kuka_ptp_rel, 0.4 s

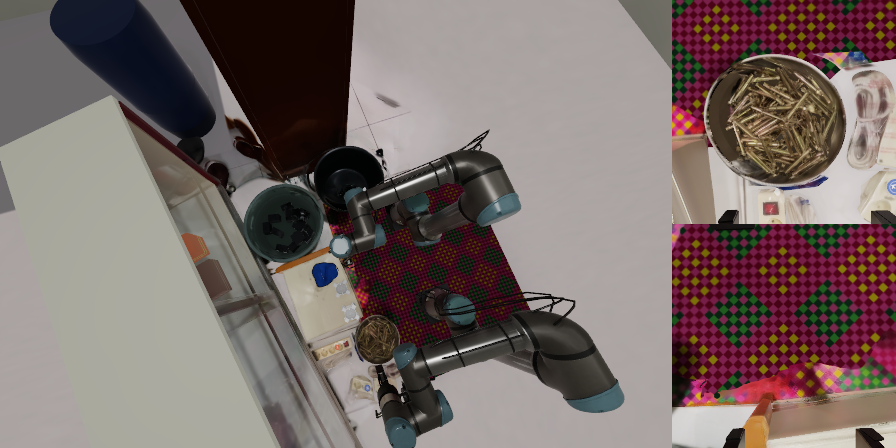R joints 89 -98 118 -103 -92 1, 377 -133 385, -12 -3 -99, 2 100 -4, 66. L joints 95 -97 114 -104 -94 6, 401 400 417, -4 -6 -100, 1 100 -6, 76. Camera 450 -31 1459, -6 -21 -98, -95 30 -1

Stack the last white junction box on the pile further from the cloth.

R: PTP_REL {A1 -17.98, A2 -3.07, A3 9.10, A4 -3.91, A5 -2.98, A6 -17.28}
R: GRIP(66.0)
L: GRIP(76.3)
